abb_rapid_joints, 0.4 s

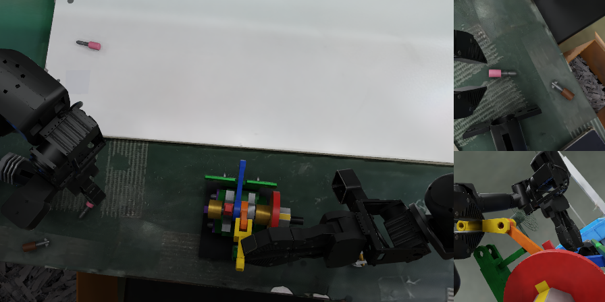R joints -92 -61 140 -112 -156 50 43, 184 -29 186, -20 97 15, -58 0 -82, 14. L joints -85 62 -100 -110 -16 -71 -81, 263 281 54, -16 8 -98, 53 85 -1, 33. Camera 203 9 893, 18 2 -98, 9 -100 0
T_ROB_R: MoveAbsJ [-91.5,-61.1,139.7,-112.4,-155.7,49.8,42.5], vmax, fine, tool0;
T_ROB_R: g_MoveTo 13.8;
T_ROB_L: MoveAbsJ [-85.0,62.1,-99.8,-110.1,-16.4,-71.0,-81.4], vmax, fine, tool0;
T_ROB_L: g_MoveTo 32.6;

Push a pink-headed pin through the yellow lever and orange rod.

T_ROB_R: g_MoveTo 0.0;
T_ROB_L: MoveAbsJ [-81.9,60.6,-99.3,-108.7,-20.7,-70.8,-78.9], vmax, fine, tool0;
T_ROB_L: g_MoveTo 33.7;
